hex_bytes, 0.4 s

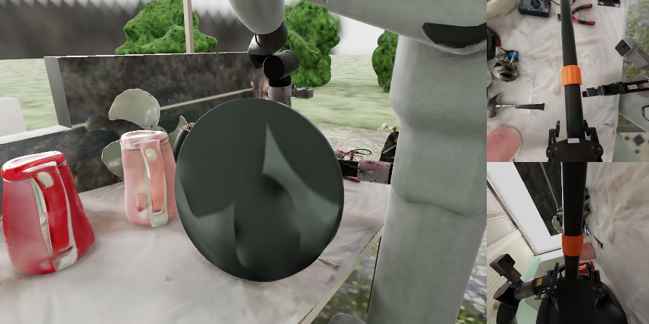R 188 318 828, -88 4 47, -10 96 -26, 67. L 102 297 792, 7 99 11, 82 0 -57, 60. Camera 473, 0 35 94, 100 1 0

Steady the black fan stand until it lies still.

8107FE7647F77CA7FF0A08028007FF80080080127A
